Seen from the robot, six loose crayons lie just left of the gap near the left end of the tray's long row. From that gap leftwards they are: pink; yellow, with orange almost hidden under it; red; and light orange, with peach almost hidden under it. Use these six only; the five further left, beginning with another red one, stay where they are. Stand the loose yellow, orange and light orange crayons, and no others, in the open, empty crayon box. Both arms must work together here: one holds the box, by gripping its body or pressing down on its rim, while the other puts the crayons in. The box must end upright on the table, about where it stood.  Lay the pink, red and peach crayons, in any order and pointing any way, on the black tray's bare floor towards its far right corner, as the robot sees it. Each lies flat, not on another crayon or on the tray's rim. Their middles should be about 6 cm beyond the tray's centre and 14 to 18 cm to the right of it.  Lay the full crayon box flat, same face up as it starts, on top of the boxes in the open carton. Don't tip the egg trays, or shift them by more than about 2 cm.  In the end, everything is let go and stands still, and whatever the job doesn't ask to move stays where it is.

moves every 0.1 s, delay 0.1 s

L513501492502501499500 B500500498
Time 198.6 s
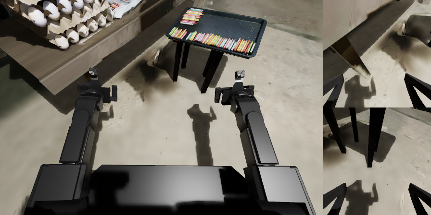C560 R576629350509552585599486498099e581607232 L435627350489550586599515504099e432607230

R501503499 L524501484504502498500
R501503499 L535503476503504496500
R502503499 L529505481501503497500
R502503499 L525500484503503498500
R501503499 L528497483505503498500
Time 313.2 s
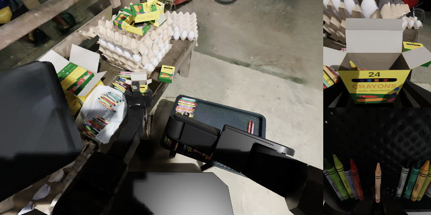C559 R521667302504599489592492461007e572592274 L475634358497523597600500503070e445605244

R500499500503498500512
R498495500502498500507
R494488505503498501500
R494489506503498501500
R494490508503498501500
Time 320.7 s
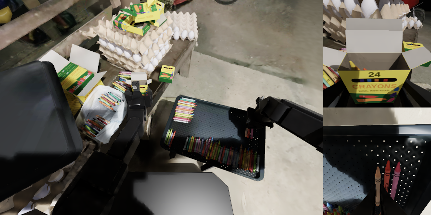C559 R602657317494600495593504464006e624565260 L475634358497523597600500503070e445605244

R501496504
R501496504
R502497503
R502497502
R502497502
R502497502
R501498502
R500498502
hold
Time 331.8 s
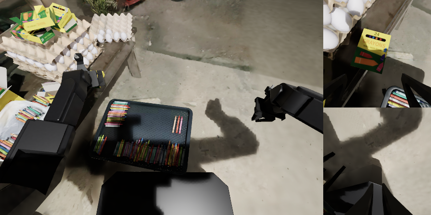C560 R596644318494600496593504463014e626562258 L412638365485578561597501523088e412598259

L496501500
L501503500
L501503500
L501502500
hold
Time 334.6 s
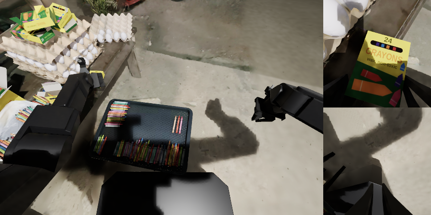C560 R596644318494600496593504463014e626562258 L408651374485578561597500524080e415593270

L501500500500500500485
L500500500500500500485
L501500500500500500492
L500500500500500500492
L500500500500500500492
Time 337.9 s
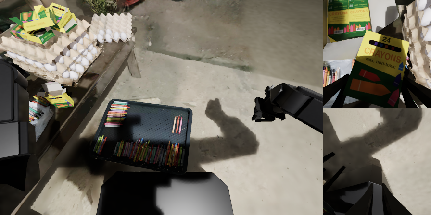C560 R596644318494600496593504463014e626562258 L351610334444579524539500592079e399592254

L433496489500486501490
L438500490499487501490
L445503492499489500490
L453509492499492499490
L457513493499494499490
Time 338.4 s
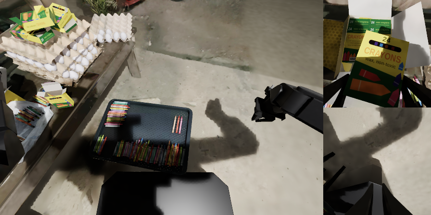C560 R596644318494600496593504463014e626562258 L326613334439578516525500597079e393582263

L462516493499495499490
L466518494500496499490
L471518494500497499490
L475518492499497498490
L482514491499497498490
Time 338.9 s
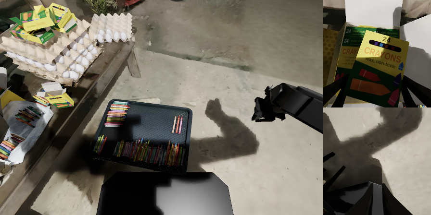C560 R596644318494600496593504463014e626562258 L313623336438577515523500597079e390572271

L489512489499497498490
L492507489
L493501491
L490493494
L490492494
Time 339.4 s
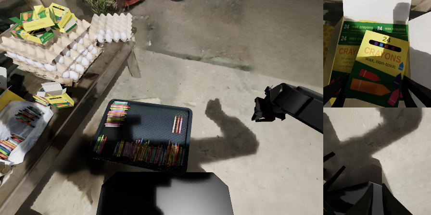C560 R596644318494600496593504463014e626562258 L313627335440579513523501597079e388567274

L490492494
L490492494
L492493495
L495496497
L498497500
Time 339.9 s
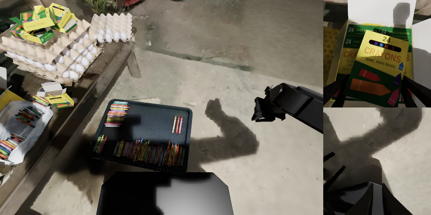C560 R596644318494600496593504463014e626562258 L311627334439579513521500598079e387566273

L498497500
L498498500
L498498500
hold
hold
hold
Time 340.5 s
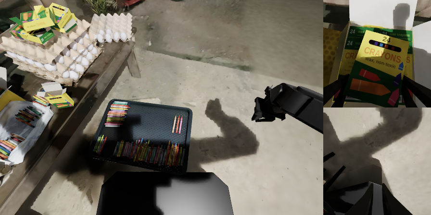C560 R596644318494600496593504463014e626562258 L310626334439578513521500598079e387566273

hold
hold
hold
hold
hold
hold
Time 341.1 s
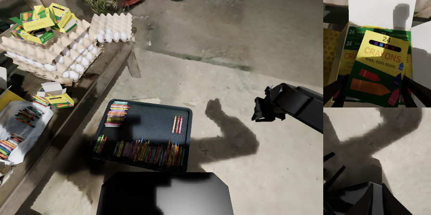C560 R596644318494600496593504463014e626562258 L310626334439578513521500598079e387566273

hold
L501499500500500499514
L501499500500500499510
L499499500500500500506
hold
hold
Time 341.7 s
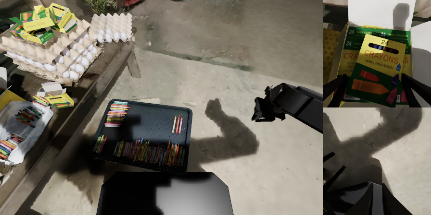C560 R596644318494600496593504463014e626562258 L310625334439578514521499598088e387568272

L502503498
L511492497
L518480496
L524468502501503506500
L533464508502503505500
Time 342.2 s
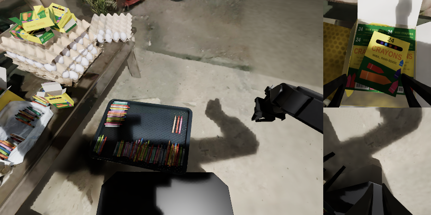C560 R596644318494600496593504463014e626562258 L315620329442581509517501598088e389574267

L539460508503504504500
L544461504502504503500
L530476505502504504500
L516492509502504503500
L509504505
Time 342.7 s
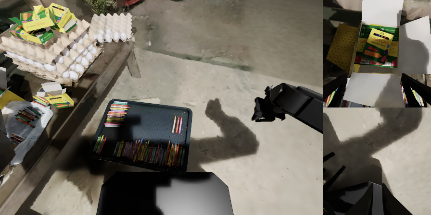C560 R596644318494600496593504463014e626562258 L327605329439578512519499598088e391582260

L508507504
L509507504
L509506504
L507506503
L503503501
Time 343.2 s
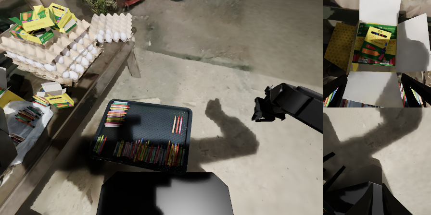C560 R596644318494600496593504463014e626562258 L328606330440579512520500598088e392582260

hold
hold
hold
hold
hold
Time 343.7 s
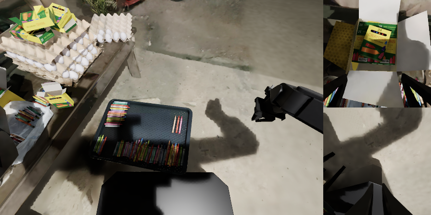C560 R596644318494600496593504463014e626562258 L329607330440579512520500598088e392583260

hold
hold
hold
hold
hold
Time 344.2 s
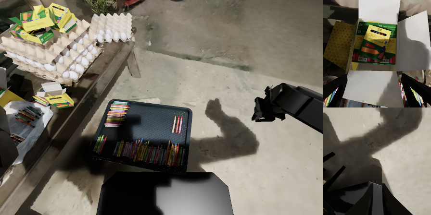C560 R596644318494600496593504463014e626562258 L329607330440579512520500598088e392583260

hold
hold
hold
hold
hold
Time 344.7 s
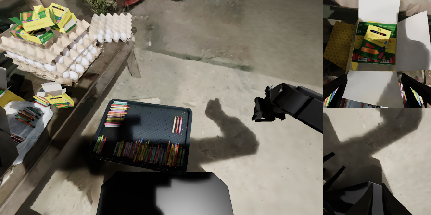C560 R596644318494600496593504463014e626562258 L329607330440579512520500598088e392583260

done
